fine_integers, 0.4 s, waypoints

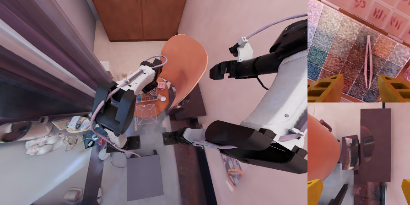R 278 -346 313, 46 1 -89, 1 -100 -1, 94. L 348 -5 73, 15 9 -98, 49 -87 -1, 41. Camera 63 15 631, 30 -9 -95, -11 -99 6
27758,-34579,31275,-30416,-170,-7390,9400,34783,-492,7253,-29789,-7786,-2583,4058

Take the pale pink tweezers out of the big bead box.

27761,-34580,31281,-30416,-171,-7395,9400,35123,-1707,2319,-29876,-8190,-1993,3998
